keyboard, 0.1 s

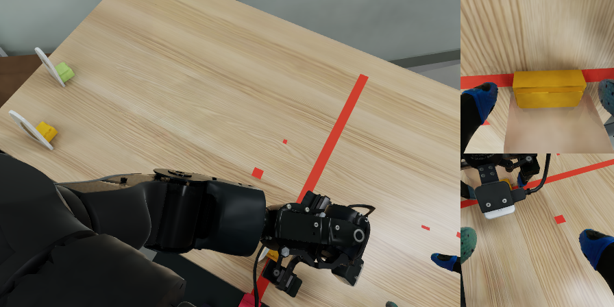R 263 546 48, -57 47 68, 77 1 64, 94. L 100 654 120, -19 97 12, -52 0 -85, 94. Camera 675, 0 91 41, 100 0 0

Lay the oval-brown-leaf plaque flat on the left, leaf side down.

L> d1 r1
